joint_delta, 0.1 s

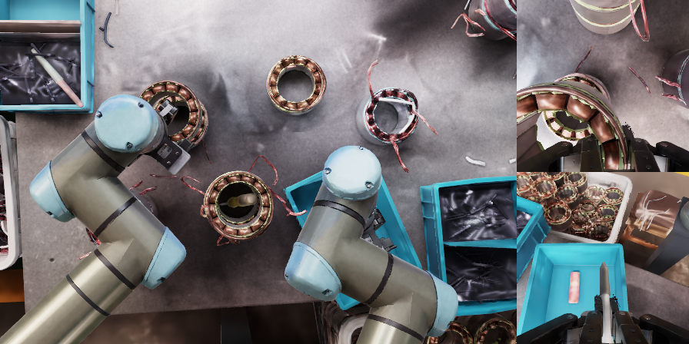R joints 62 -82 97 -87 -112 -48, 417 -491 216, -44 -20 -88, -41 91 0, 9. L joints 44 -52 63 -101 -90 -95, 618 -134 161, 0 0 -100, -76 65 0, 26. Camera 560 -254 1158, -1 -8 -100, 0 -100 8

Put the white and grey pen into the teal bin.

R460500578403483452491 L496512511477501496474
